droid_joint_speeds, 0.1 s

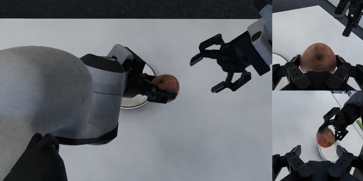R joints -5 21 1 -110 44 102 134, 535 -133 206, -27 70 -66, 50 69 53, 85. L joints -28 15 10 -132 -102 138 65, 524 -36 152, 28 -77 -58, -72 -56 40, 80. Camera 81 3 962, 47 4 -88, 9 -100 0

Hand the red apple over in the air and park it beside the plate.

[-0.01, 0.27, 0.00, 0.27, 0.14, -0.15, 0.42, 0.00, 0.00, -0.01, 0.00, -0.02, -0.01, 0.00, 0.01, 0.53]
